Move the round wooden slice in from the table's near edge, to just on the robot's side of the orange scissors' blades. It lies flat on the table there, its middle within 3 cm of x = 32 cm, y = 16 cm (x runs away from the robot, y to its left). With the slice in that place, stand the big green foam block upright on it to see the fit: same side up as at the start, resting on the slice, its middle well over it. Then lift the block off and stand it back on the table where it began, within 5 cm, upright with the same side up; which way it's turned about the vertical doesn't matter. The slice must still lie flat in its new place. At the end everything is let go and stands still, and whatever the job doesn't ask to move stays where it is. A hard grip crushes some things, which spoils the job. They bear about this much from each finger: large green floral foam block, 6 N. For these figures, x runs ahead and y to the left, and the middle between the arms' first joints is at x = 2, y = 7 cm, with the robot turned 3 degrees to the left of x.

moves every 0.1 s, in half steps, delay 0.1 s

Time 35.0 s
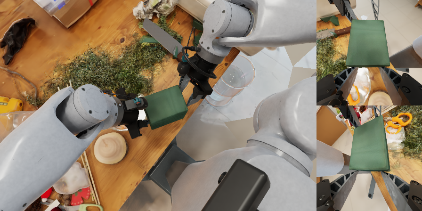C576 R521657296466578448469543585053e616587312 L493659285546587518536500407050e436563213

R523500515 L530500520
R525500514 L530500520
R525500514e509484489 L531498519
R522500514e506484491 L527498517
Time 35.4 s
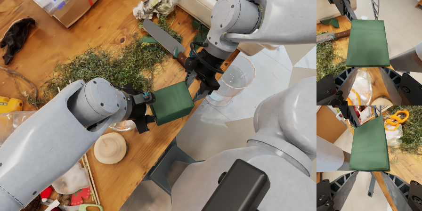C576 R526657299466578448469543585053e619586309 L498659289546587518536500407050e437564218

R523506511 L526504516
R521510509 L525508517
R514508505 L518506511
R510510503 L513510508
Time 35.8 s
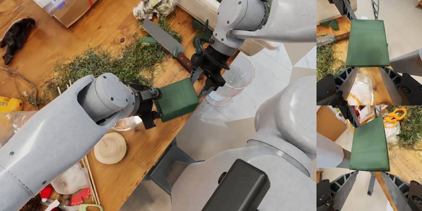C576 R530658302466578448469543585053e620584307 L501660292546587517536500407050e438565222

R510514503 L513514508
R508516501 L513514508
R504516499 L511516505
R503516498 L507516503
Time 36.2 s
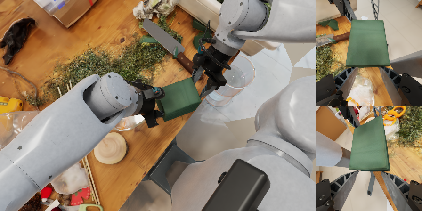C576 R532661303466578448469543585053e620584306 L503662293546587518536500407050e439567224

R502516496 L507516503
R500514497 L505514504
R500514497 L505514504
R500512497 L504512502
